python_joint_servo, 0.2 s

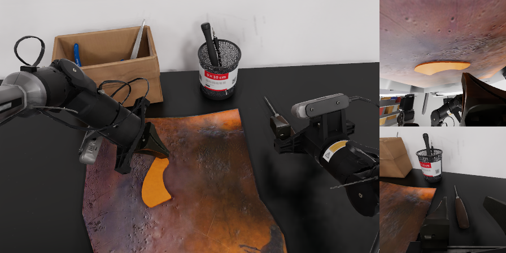R joints 17 117 -41 0 -51 4, 452 -174 56, 89 24 -39, 26 -97 0, 74. L joints -14 128 -87 -46 58 -59, 400 80 36, -5 -62 -78, 97 -20 9, 0. Camera 40 30 575, 61 -1 -79, -4 -100 -2
right.servo_j([0.302, 2.046, -0.713, 0.004, -0.894, 0.066])
right.gripper.move(0.074)
left.servo_j([-0.239, 2.232, -1.514, -0.803, 1.011, -1.037])
left.gripper.move(0.000)

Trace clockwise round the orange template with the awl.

right.servo_j([0.305, 2.146, -0.747, -0.003, -0.959, 0.068])
right.gripper.move(0.061)
left.servo_j([-0.237, 2.232, -1.493, -0.819, 0.982, -1.035])
